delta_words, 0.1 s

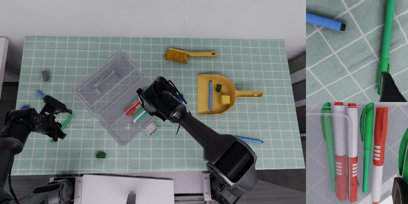R 40 774 143, -1 100 0, 69 1 -73, 11. L -318 792 70, 0 100 -1, 85 0 -53, 23. Camera 868, 6 98 21, 100 -6 0

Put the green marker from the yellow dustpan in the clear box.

R left 1 down 6 away 3 tipaway 0 close 11 L left 1 down 10 tipaway 0 open 15
